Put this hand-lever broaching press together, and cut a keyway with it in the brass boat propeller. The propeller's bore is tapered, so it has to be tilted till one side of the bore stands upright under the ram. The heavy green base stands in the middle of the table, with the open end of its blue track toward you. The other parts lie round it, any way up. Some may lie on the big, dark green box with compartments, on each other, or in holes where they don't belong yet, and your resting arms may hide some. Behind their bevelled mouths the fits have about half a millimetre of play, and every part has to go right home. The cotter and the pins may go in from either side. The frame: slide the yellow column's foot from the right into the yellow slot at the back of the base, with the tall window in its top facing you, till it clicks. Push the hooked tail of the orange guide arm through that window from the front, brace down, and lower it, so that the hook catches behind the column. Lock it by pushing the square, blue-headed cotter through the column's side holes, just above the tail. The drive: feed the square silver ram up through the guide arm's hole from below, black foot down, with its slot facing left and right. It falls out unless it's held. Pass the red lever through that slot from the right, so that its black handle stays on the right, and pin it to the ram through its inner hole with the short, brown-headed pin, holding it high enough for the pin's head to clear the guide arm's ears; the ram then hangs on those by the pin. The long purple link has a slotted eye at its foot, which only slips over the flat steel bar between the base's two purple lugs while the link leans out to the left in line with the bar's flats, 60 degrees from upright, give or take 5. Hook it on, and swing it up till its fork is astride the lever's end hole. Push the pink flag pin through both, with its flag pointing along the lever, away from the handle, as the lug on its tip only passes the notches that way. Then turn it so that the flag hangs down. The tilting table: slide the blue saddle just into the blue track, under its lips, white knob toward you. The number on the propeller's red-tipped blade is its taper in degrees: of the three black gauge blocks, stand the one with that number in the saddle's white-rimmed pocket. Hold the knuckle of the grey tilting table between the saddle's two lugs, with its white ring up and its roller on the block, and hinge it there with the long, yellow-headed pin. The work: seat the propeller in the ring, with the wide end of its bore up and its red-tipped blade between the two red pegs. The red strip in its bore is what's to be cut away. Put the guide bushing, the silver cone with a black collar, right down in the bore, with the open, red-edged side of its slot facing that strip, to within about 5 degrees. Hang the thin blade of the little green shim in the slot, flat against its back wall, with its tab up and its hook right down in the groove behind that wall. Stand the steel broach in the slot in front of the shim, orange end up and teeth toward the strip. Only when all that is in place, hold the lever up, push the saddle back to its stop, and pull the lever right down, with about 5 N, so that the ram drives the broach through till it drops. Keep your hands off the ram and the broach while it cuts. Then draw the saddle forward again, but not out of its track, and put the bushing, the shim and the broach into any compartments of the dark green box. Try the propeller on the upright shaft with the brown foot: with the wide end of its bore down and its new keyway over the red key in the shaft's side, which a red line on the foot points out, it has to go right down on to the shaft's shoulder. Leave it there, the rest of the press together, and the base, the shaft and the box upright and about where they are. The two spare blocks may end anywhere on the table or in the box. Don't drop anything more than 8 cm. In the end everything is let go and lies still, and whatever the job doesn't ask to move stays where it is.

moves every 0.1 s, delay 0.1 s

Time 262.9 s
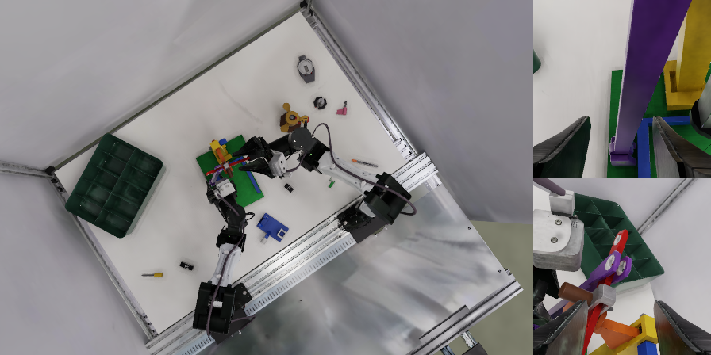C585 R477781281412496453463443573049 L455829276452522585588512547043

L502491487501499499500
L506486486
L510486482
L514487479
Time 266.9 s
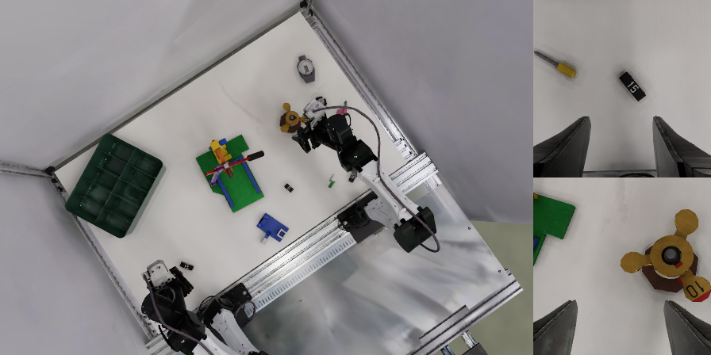C585 R525808315430556545565523573063 L428806199464575556586502552043

R525518526485522492500 L504498504501502498500
R527518524485522492500 L502501502
R528518523485523492500
R530519521485523492500
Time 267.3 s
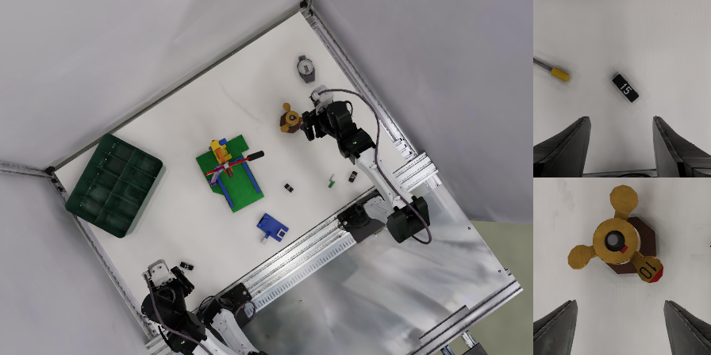C585 R533814324447568550581525553063 L430805200467574558587500549043

R531519520485523491500
R533519518486523491500
R534519517486523491500
R536519514486523490500
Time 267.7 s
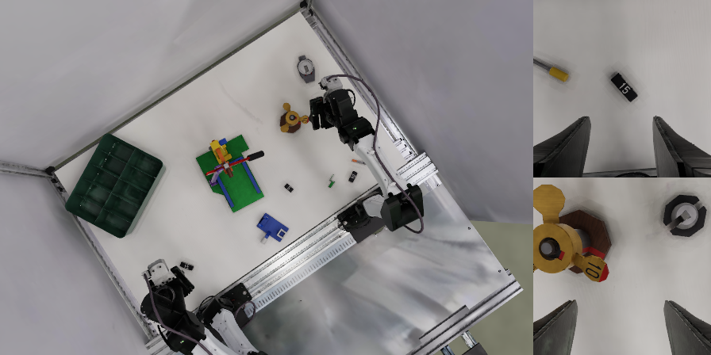C585 R543820331465579550593522531063 L430805200468575558587500549043

R537519513486523490500
R539518511486524490500
R540518509486524489500
R539518506487523489500
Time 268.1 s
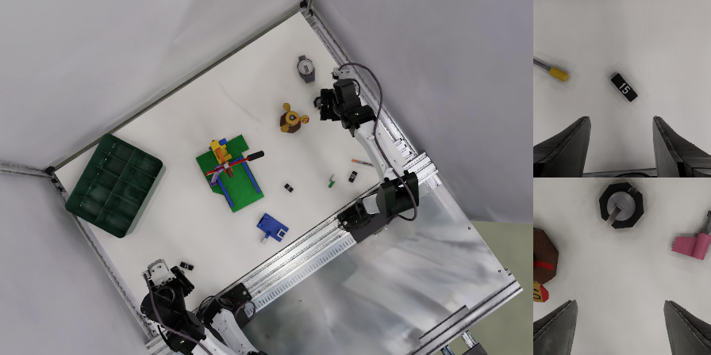C585 R555826336484588545599514508063 L430805200468575558587500549043

R535518504488520490500
R528515501490516492500
R518516501493511494500
R510515502496507497500
